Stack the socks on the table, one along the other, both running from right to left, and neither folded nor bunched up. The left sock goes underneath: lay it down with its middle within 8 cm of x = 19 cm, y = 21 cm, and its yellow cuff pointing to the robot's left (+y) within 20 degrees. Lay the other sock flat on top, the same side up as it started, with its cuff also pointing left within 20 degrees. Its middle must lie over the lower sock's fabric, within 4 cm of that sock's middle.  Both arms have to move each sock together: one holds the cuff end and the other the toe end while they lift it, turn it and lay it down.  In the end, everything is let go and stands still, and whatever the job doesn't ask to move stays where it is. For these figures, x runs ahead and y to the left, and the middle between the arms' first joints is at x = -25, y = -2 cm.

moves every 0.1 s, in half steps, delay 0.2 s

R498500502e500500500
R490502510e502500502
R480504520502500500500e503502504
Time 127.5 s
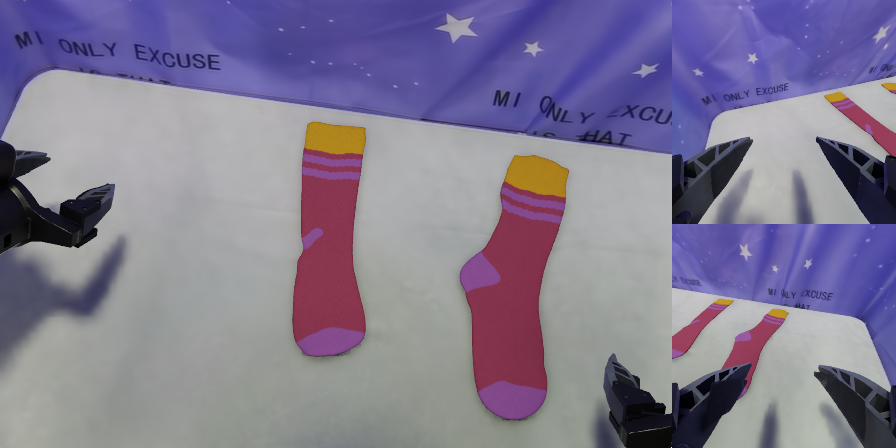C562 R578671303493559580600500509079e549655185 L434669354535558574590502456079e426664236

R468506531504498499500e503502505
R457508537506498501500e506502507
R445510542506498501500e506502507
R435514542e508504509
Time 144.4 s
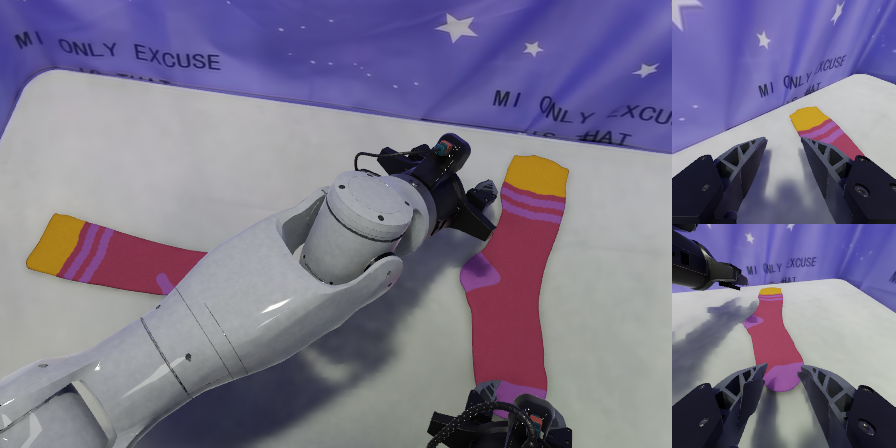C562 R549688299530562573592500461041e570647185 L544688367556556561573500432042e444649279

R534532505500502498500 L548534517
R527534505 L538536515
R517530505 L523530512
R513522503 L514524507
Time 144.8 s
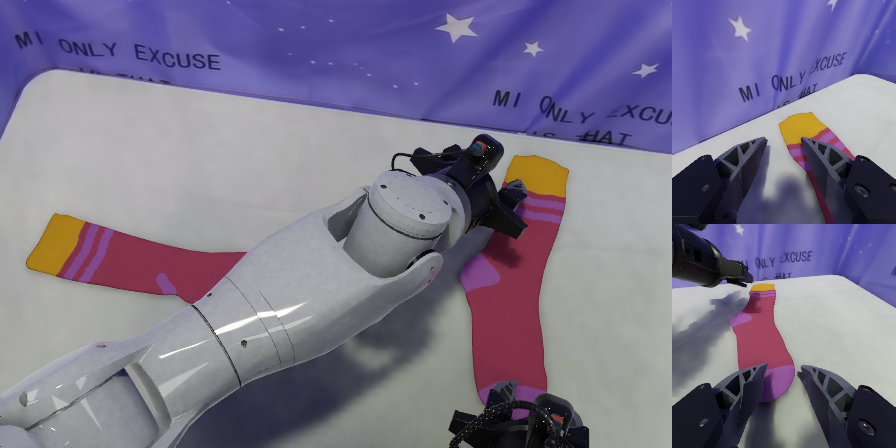C562 R555694300531561573592501460041e573645185 L554693370557555561573500432042e454645281

R507512503 L507514505
R505506503 L504510501
R503502504500502500460 L502502502500500500460
R500500502500502500460 L502500502500500500460
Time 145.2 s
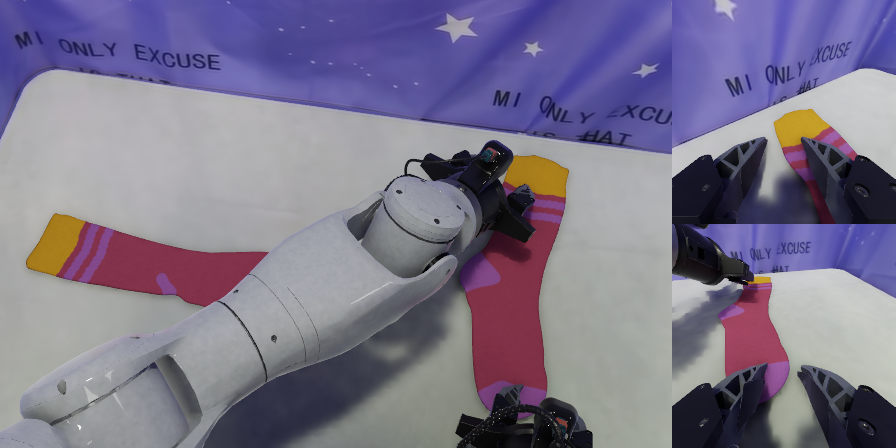C562 R557698300531562572592500460041e573645185 L556698371556556561573500432042e460643282

R500498502500500500473 L502500502500500500473
R500500500500500500489 L500502500498500500490
R498500500500500500489 L498504498498500500492
R498500500500498500489 L496504499498500502492
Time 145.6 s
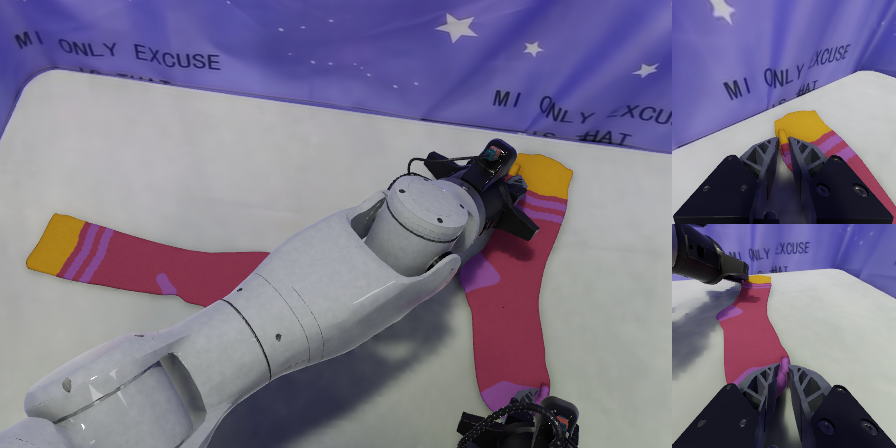C562 R557698301532562572591500459012e573646186 L557697371557555561573500432010e460642282

L498504498498500500492
R500486502 L498490498
R500472502 L498474498
R501444504 L500446498
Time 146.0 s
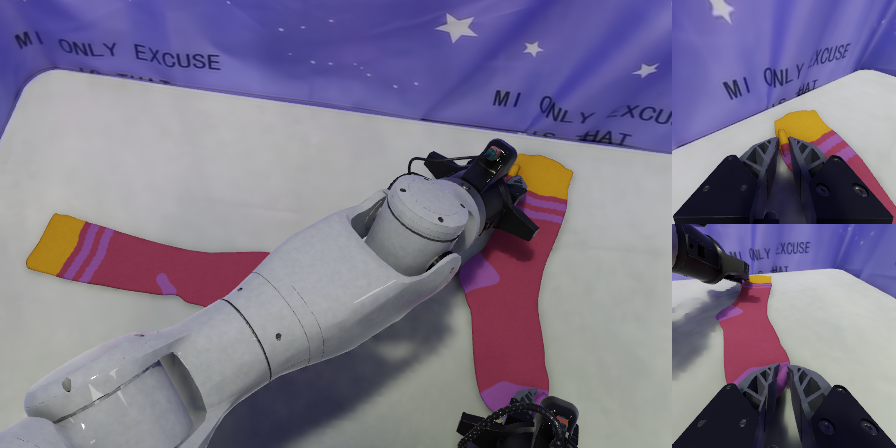C562 R557698301531562572592500460012e573645186 L557697371557556561573500432010e460642282

R501428504 L504424499
R501432506 L506426501
R501448504 L504440501
R500472502 L501466504
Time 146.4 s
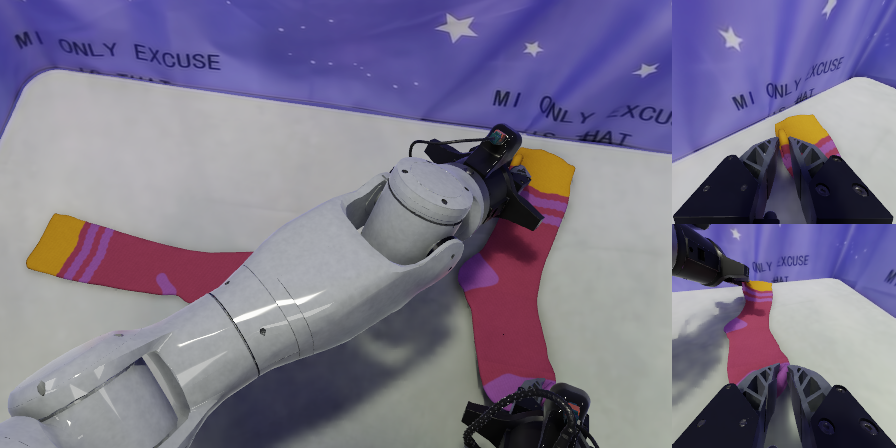C562 R557688301531562572592500460012e574645186 L556688370556557560573500432010e457643283

R501488504 L501482504
L501492504
L501494504
L500492502
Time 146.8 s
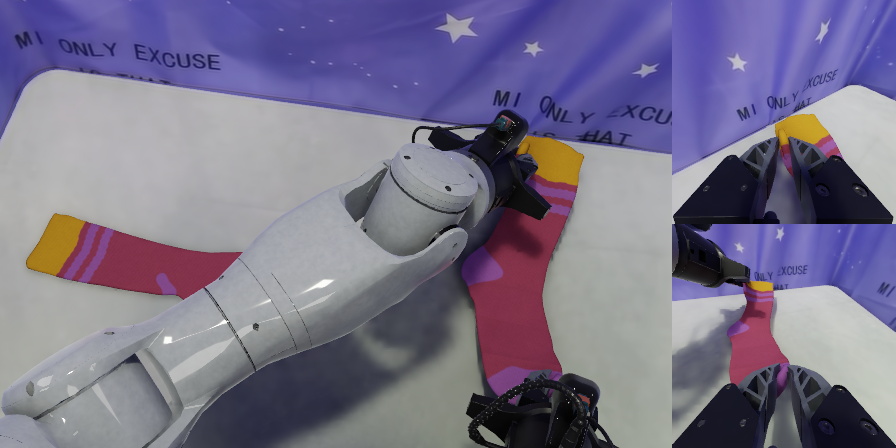C562 R557683302531562572592500460012e574645186 L557683370557556560573500432010e456643283

L502492502
L500494502
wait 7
R494498499500496500504 L484498501500494502504
R490498500500490500500 L467498501500490502500
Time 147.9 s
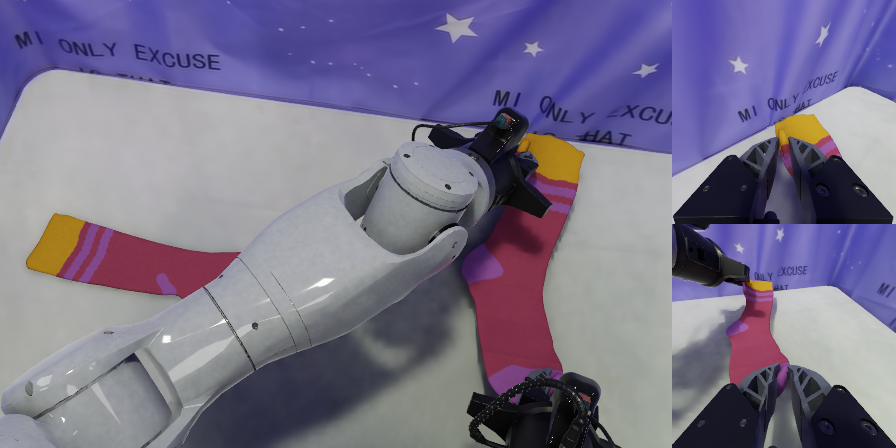C562 R557683302531562572592500460012e574645186 L557683370557556560573499432010e456643283

R482494504500482500500 L442498498498484500500
R478494504500478500500 L423496495496478501500
R471490506500472500500 L403492493496472501500
R467490509500468498500 L392490491496468501500
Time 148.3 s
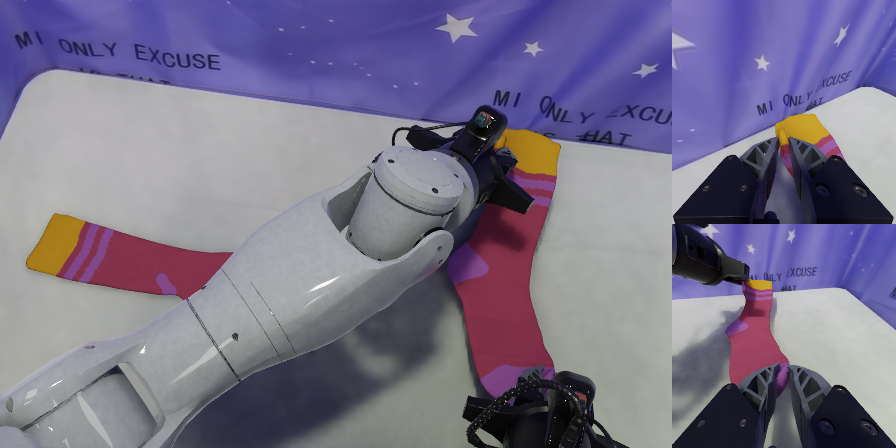C562 R554682303525562575595501468012e577642186 L547681371550557566579501439010e452647280

R466490513500466498500 L387494488496468501500
R466490515500466498500 L389492486496468499500
R467488519502466498500 L387494484494466499500
R464490522502466500500 L384494483494466499500e469524459
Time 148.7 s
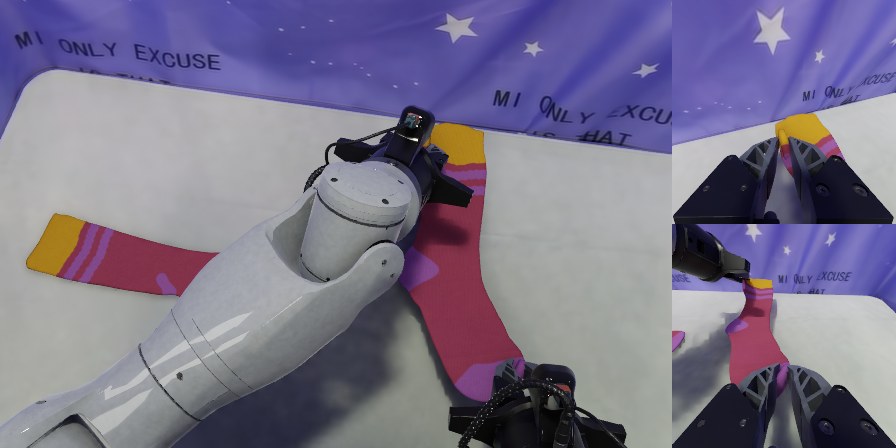C562 R547680305507562578600501491012e585636188 L525679370533559574591501459010e444654272

R462492526500466498500 L388496480496466499500e466520462
R463492530500466498500 L388494480500466500500
R458490533502464500500 L391496475500466500500
R456492536502464500500 L387498474500464500500
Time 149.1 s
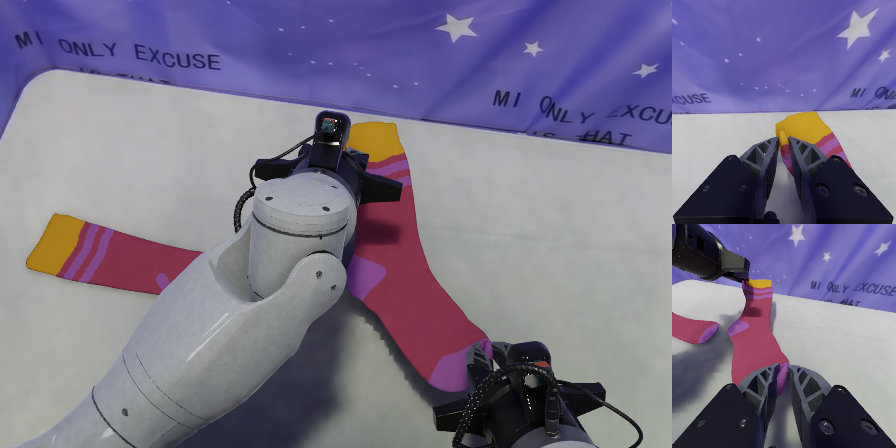C562 R539678309487562577599501516012e592632195 L501678367513561578599500483010e439659263

R455494538502464498500 L386498472500464498500
R454494542502466498500 L388500470500464498500e474510461
R446494546502464500500 L387500466500462498500e478508462
R441494549502464500500 L389500466500464500500
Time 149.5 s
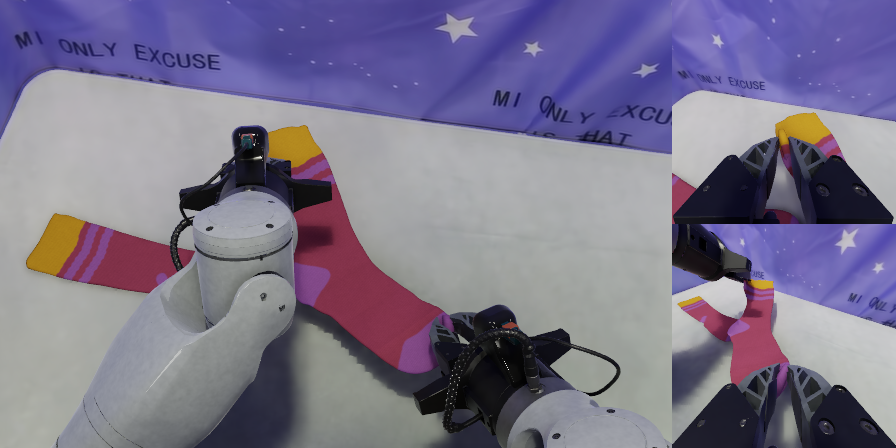C562 R529677315467562571591500542012e595632205 L478677362493561579600500509010e436663253

R439496551502464500500 L390504463500464500500
R433498552502462500500 L390506461500462500500
R430502555500462500500 L392510459498460500500e524508450
R426504556500462500500 L394514459498460500500e536506448
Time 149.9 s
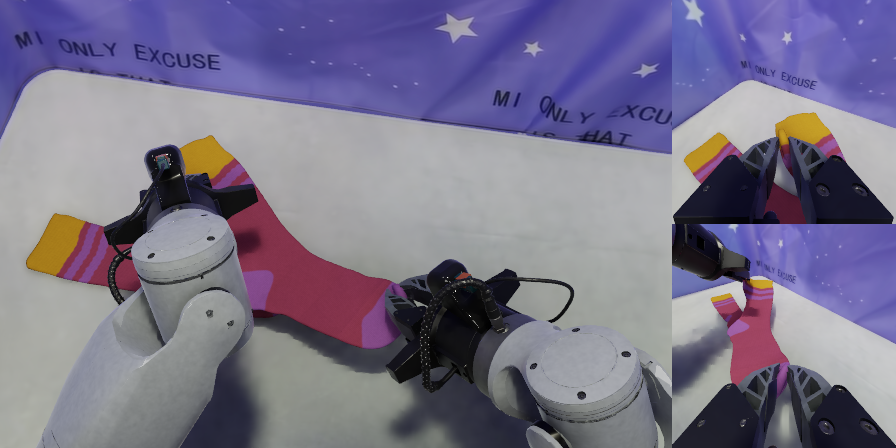C562 R516677324449562560577500564012e593636221 L455677355472561574594500535010e433664245

R422510559502462500500 L401524455497462496500
R416518558502462500500 L399528453500460498500
R423530553502466500500 L412536457500464500500e531500463
R428538545502468500500 L425546462498468500500e542498465
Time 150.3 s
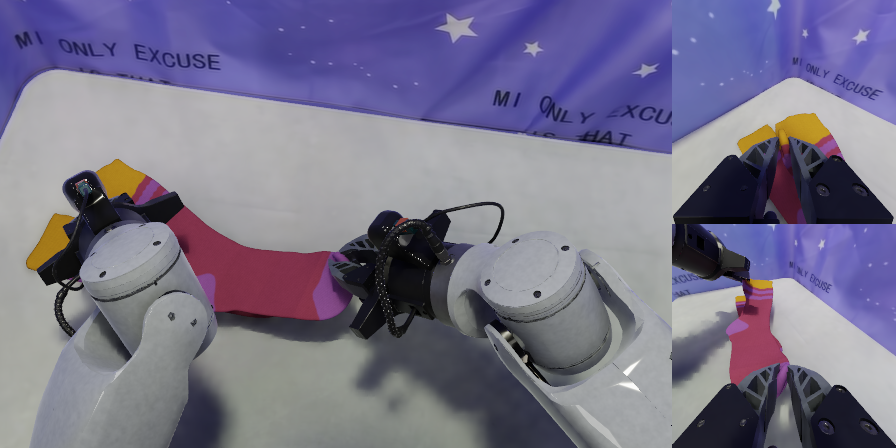C562 R501680334435562543556501583012e586638240 L433679347453561563580500560010e437665237

R452550532500478500500 L451560469498478498500
R468552523500486500500 L463558481498486500500
R486550509498494498500 L481552488498494500500e517498484
R492540502 L489542494e523498485
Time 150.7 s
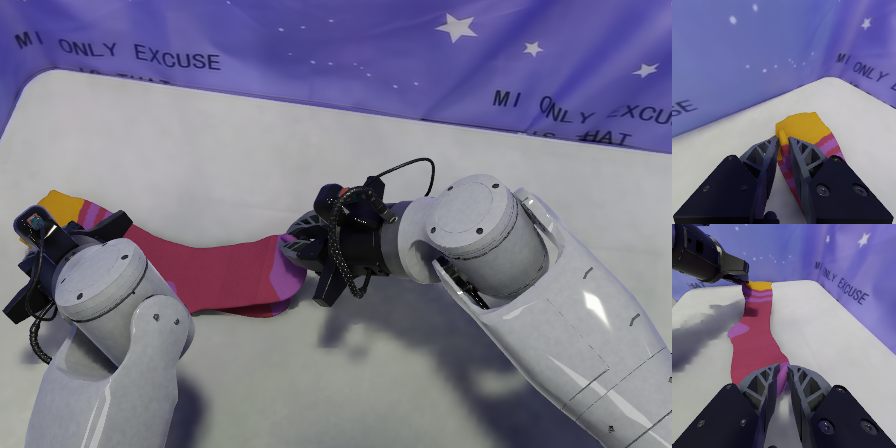C562 R489688342427561531539500592012e577639255 L420688341441561553567499575010e442665231

R498528498 L499534494
R500522498 L499524494
R497512496 L502512498
R497506496 L502506498
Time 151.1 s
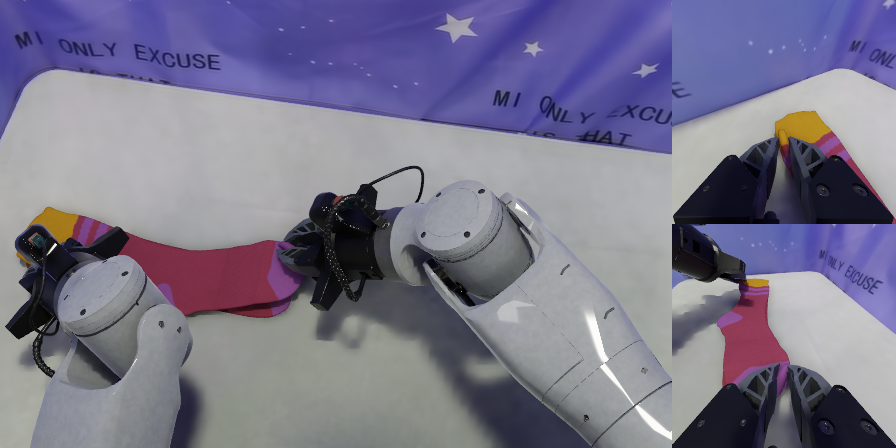C562 R488694344427562529537500593012e573640257 L417694340440561552565500576010e443665229

R495502497
R495502497
R497502496
R497502496
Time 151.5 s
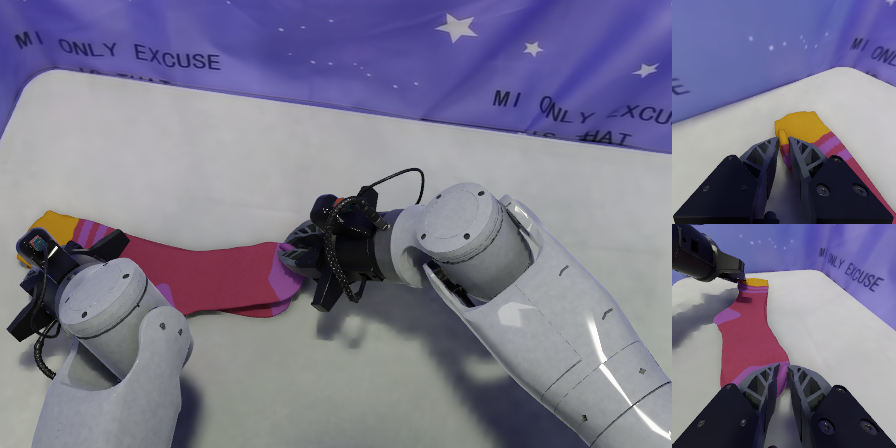C562 R488695343427562529538500593012e573640257 L417695340440561552565500576010e443665229

R497502496
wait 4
R500500500500498500531 L500502500500500500533
R500500500500498500531 L500502500500500500533
R502500502500500500521 L500500500500498500523
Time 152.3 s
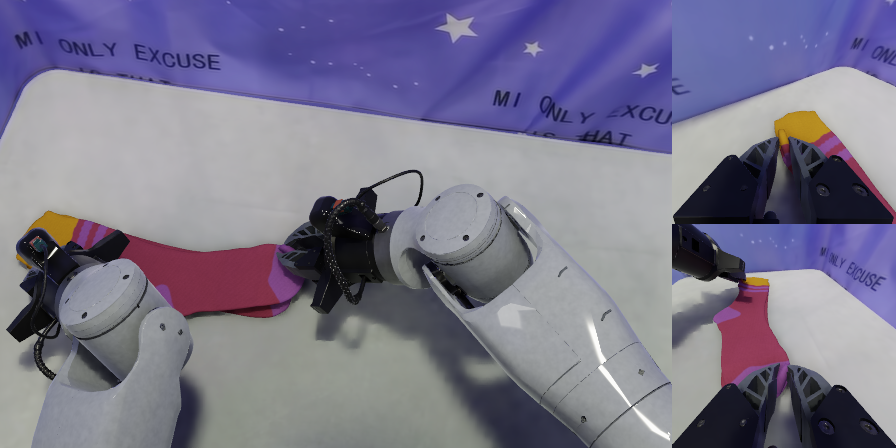C562 R488696343427562529537500593017e573640257 L417696340440561552565500576015e443665229

L500500500500498500505
hold
hold
hold
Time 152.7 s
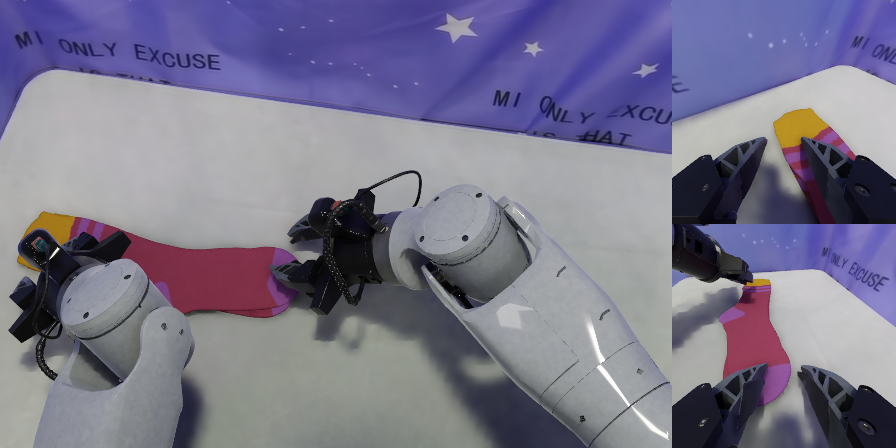C562 R487696343427562528536501593042e573640257 L417696340440561551565500576042e444665229

R502486502500502500537 L500486500500504500537
R502474500500504500537 L500472500500510500537
R510452498502508500524 L504452491500518500524
R517438492502510500505 L509440484500522500506
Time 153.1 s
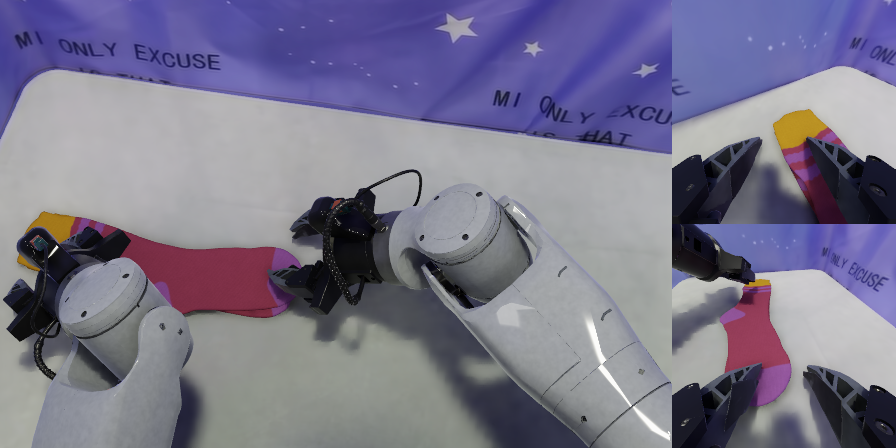C562 R488694343427562529537501593064e574640257 L418694340441561552566500575064e443664228

R535432481500510500500 L522432467500528500500e489492445
R550432473500512500500 L529430453502532500500e480488433
R554448475502512500500 L530446447502526498500
R549462472502508500500 L529460451500522500500
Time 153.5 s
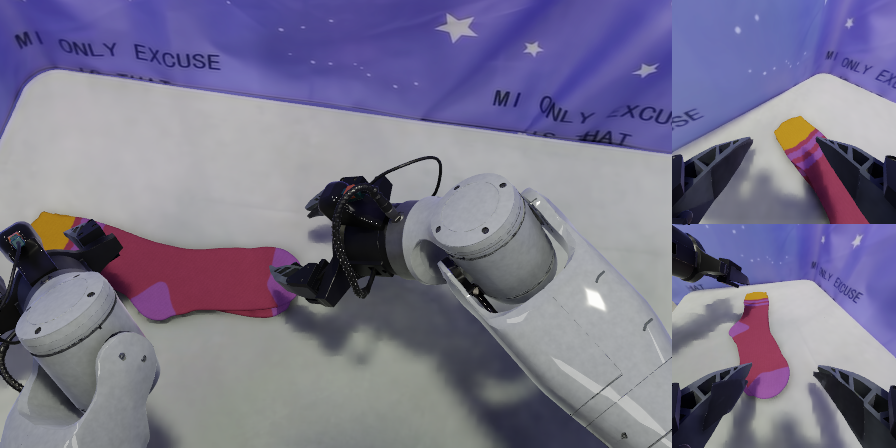C562 R492682340429562534543501590078e580638253 L420682335451561562578500562078e440664221

R536480478500506500500 L521478465500516500500
R526486487 L516488476500512500500e464490475
R513496491 L508496488498506500500e473494489
R505500497 L503496495
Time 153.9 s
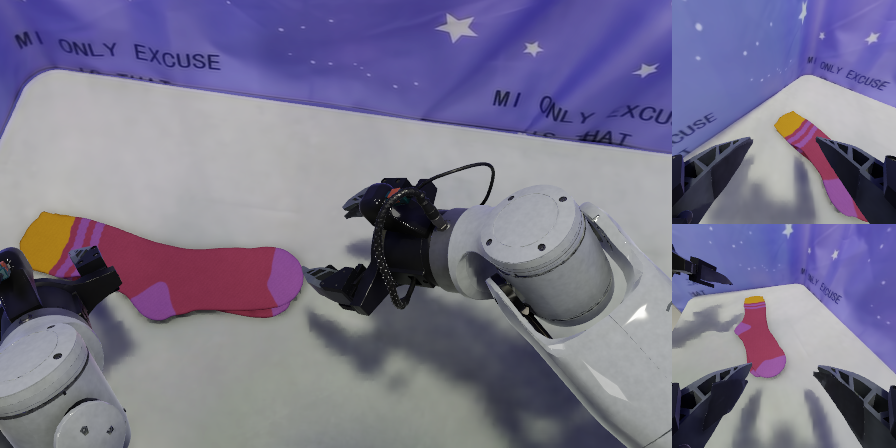C562 R501675336431561538548500588078e587635246 L425675327460561568586500551078e435661211

hold
hold
hold
hold
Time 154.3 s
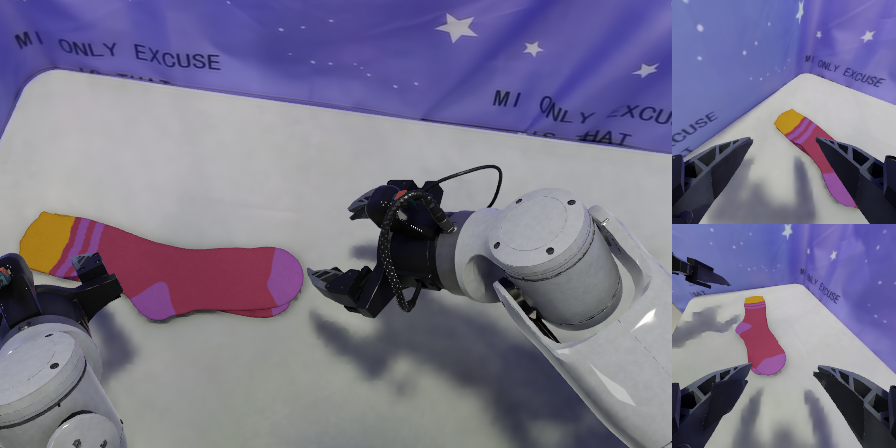C562 R502674336431561539549500587078e588635244 L426675326461562568587500550078e433660210

hold
hold
hold
hold
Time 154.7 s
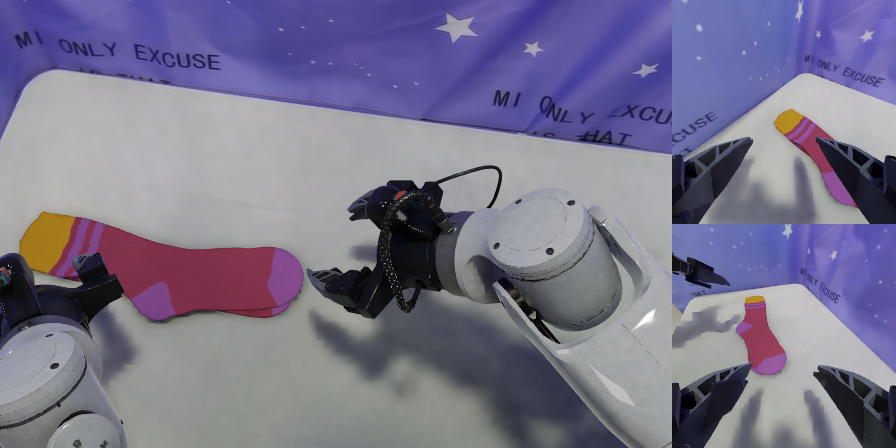C562 R502675335431562538549500587078e588635244 L426675326461562568587500550078e433660210

hold
hold
hold
hold
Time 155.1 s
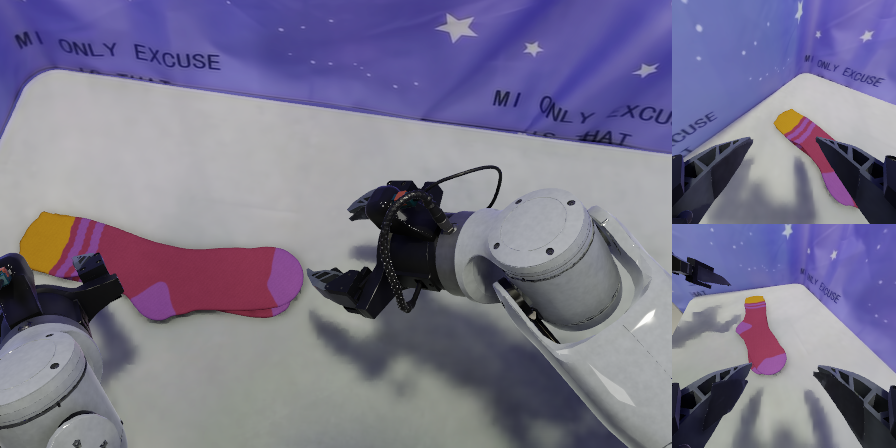C562 R502675335431562538549500587078e588635244 L426675326461562568587500550078e433660210

hold
hold
hold
hold
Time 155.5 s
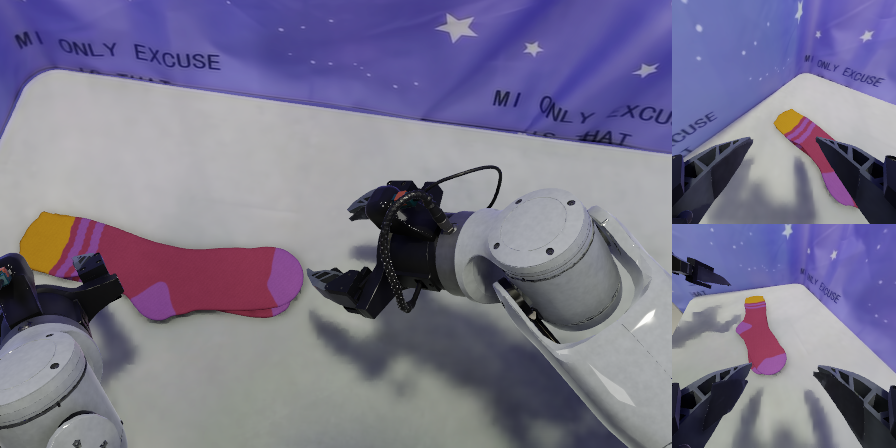C562 R502675335431562538549500587078e588635244 L426675326461562568587500550078e433660210

done
